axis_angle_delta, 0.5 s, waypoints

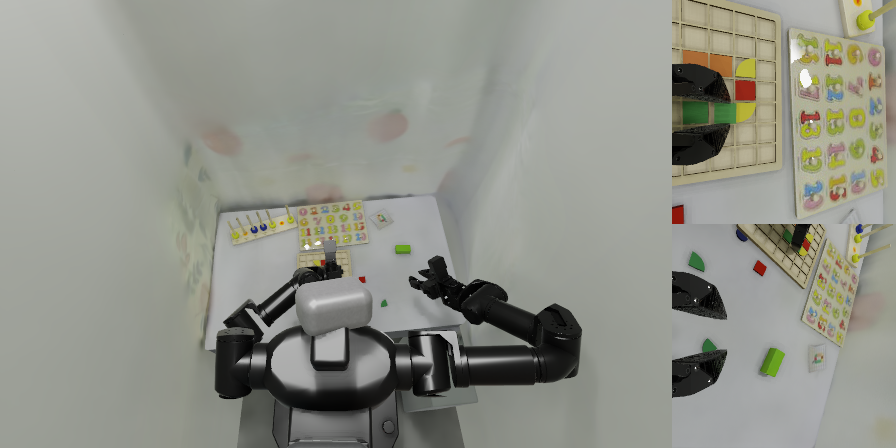R 381 -310 134, 58 33 -75, 50 -87 0, 36. L 458 16 20, 50 2 -86, 5 -100 1, 23. Camera -120 -21 1444, 49 1 -87, 0 -100 -1

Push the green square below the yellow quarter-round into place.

right position: 0.0 0.0 0.0; rotation: 0.35 -0.30 -0.89 0.1; gripper: 3.7
left position: -0.1 0.1 0.5; rotation: 0.54 0.09 0.83 0.7; gripper: 0.9
